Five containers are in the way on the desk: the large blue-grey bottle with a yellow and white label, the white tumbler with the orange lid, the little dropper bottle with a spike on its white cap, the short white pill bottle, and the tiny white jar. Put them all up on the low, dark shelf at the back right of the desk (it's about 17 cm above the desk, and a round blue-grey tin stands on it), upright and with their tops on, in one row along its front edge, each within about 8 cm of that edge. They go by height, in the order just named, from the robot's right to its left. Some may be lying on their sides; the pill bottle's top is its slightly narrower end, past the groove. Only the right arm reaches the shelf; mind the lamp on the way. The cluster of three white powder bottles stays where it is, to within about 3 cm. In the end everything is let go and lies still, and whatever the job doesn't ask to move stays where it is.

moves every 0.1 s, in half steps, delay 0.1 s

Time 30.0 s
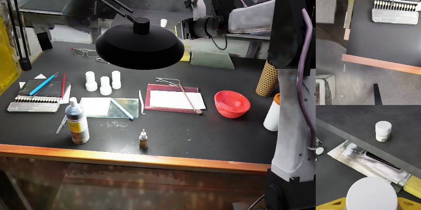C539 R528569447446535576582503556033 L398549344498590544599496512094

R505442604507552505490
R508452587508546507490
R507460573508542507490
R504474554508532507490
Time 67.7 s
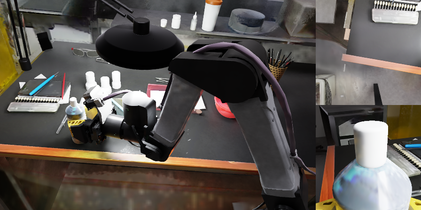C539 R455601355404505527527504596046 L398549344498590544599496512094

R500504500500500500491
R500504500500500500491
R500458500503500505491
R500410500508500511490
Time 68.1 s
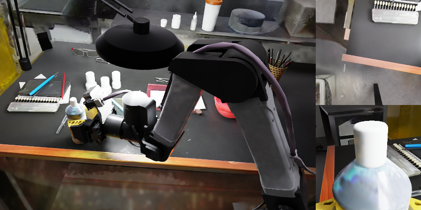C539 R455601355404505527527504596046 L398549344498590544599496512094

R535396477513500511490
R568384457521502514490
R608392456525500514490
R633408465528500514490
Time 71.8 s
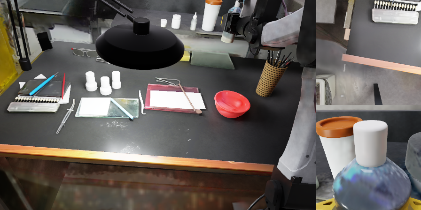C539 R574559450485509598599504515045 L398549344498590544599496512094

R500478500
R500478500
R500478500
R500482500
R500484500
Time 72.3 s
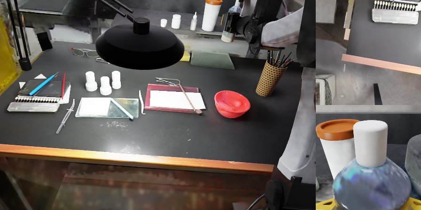C539 R574559450485508599599504515045 L398549344498590544599496512094

R500486500
R500488500
R500486500
R500488500
R500488500
R500488500
R500488500
R500488500
R500488500
R500488500
R500488500
R514456522504508503490
R529424546507516505490
R549422571506526503490
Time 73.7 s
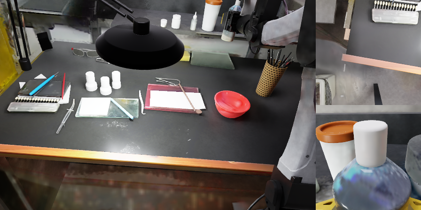C539 R574556452486508599599505514045 L398549344498590544599496512094

R565446583501534502490
R564486582498534501490
R557508574499530503490
R537524562499520503490
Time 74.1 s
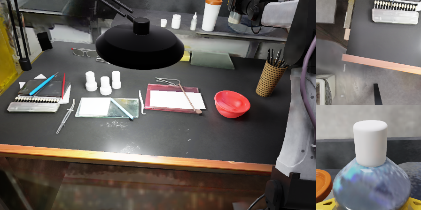C539 R582546464499505600600506501045 L398549344498590544599496512094

R523528551501512502490
R512524539503506501490
R507522530504504500490
R504536520500502500490
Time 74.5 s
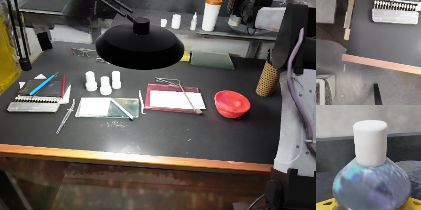C539 R585551472504505600600507495045 L398549344498590544599496512094

R505550513496502500490
R505546509
R504544507
R502542504493500499490
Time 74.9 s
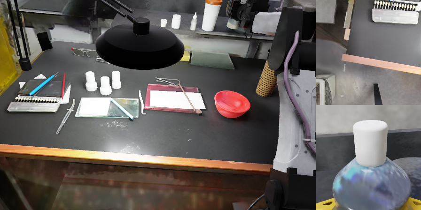C539 R585554474505504600600507495045 L398549344498590544599496512094

R502548504490500498490
R502548504490500498490
R502544504490500498490
R502544504490500498490
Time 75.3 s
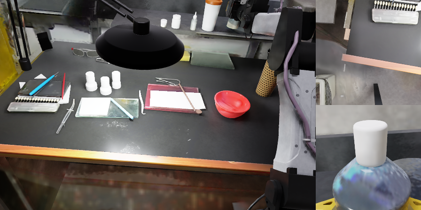C539 R585554474505503600600507495045 L398549344498590544599496512094

R502544504490500498490
R502544504490500498490
R502544504490500498490
R502540504492500498490
R501530502
R500512500
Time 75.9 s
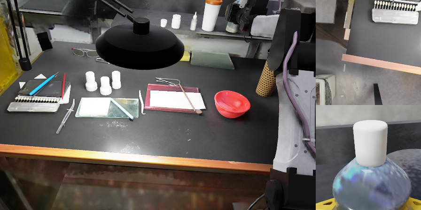C539 R585558474505506600600507495045 L398549344498590544599496512094

R500506500
R500506500
R500506500
R500506500
R500506500
R500506500
R500506500
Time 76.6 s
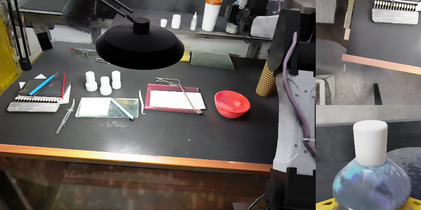C539 R585559474505507600600506495045 L398549344498590544599496512094

R500506500
R500506500
R500506500
R500504500498500501522
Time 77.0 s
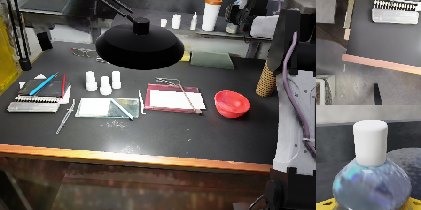C539 R585559474505506600600506495045 L398549344498590544599496512094

R500504500498500501522
R500504500498500501515
hold
R500504500
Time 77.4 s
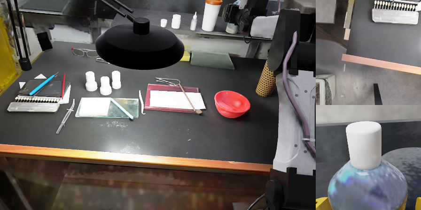C539 R585559474505507600600506495067 L398549344498590544599496512094

hold
R499464480505500502500
R497424461512500501500
R495412435513500500500
R493378415520500499500
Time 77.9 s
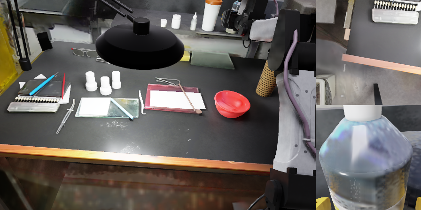C539 R585565472505512599600506495067 L398549344498590544599496512094

R492366396522500499500
R492382387518500500500
R493410397513500500500
R494428412512500501500
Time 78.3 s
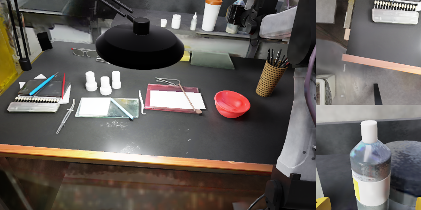C539 R584555457505507600600506495067 L398549344498590544599496512094

R496440434511500499500
R496444446511500499500
R498470471507500501500
R502494490501500502500
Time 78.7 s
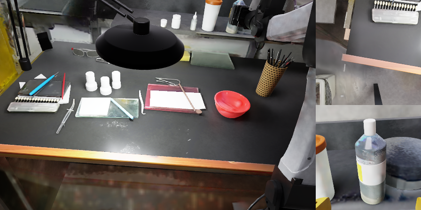C539 R583553447505508600600506495067 L398549344498590544599496512094

R501490497
R501486497
R498484496
R498484496
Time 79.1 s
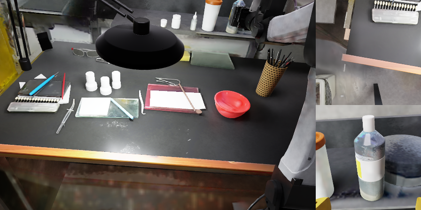C539 R583554447505509600600506495067 L398549344498590544599496512094

R498484496
R498484496
R498484496
R498484496
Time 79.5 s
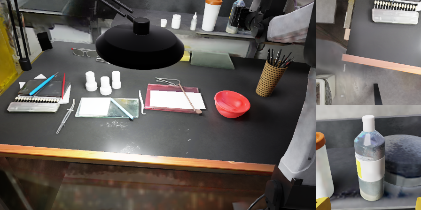C539 R583554447505509600600506495067 L398549344498590544599496512094

R498484496
R498484496
R498484496
R499484498
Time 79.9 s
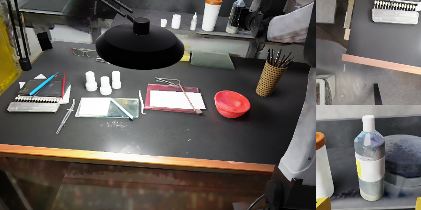C539 R583554447505509600600506495067 L398549344498590544599496512094

R499484498
R499484498
R499484498
R499484498
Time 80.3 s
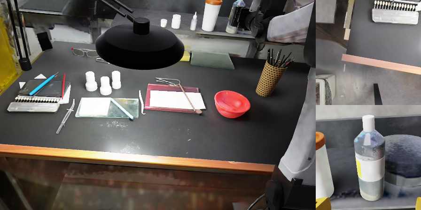C539 R583554447505509600600506495067 L398549344498590544599496512094

R498484496
R499484498
R499486498
R499484498
R499484498
R499484498
R499484498
done
